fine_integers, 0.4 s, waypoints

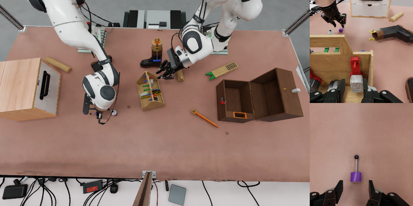R 601 -350 56, 2 -47 -88, -100 -5 1, 51. L 374 49 152, 19 -79 -59, -97 -24 1, 36. Camera 836 32 936, -32 -1 -95, -2 100 0
60106,-34951,5650,19973,-18920,4940,5116,37359,4928,15163,18778,-14691,9545,3598

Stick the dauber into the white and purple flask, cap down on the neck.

60347,-36877,1661,20145,-18963,4904,5173,37359,4929,15162,18774,-14688,9570,3552
